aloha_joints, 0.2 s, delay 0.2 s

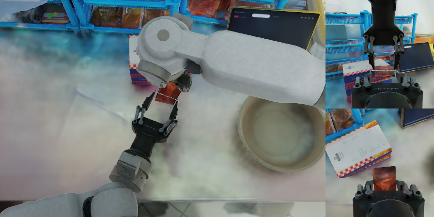R joints -157 -69 116 95 167 7 88, 496 -40 141, 21 -10 -97, -42 -91 0, 57. L joints 48 -49 41 -124 -42 8 -55, 455 -21 147, 91 -37 -20, -38 -93 -1, 60. Camera 157 -1 872, 35 -2 -94, -1 -100 2
[0.836, -0.855, 0.721, -2.166, -0.728, 0.146, -0.955, 0.59, -2.735, -1.197, 2.017, 1.657, 2.907, 0.125, 1.528, 0.56]

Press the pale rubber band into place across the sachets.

[0.822, -0.872, 0.715, -2.140, -0.739, 0.148, -0.940, 0.60, -2.735, -1.197, 2.017, 1.657, 2.907, 0.125, 1.528, 0.44]
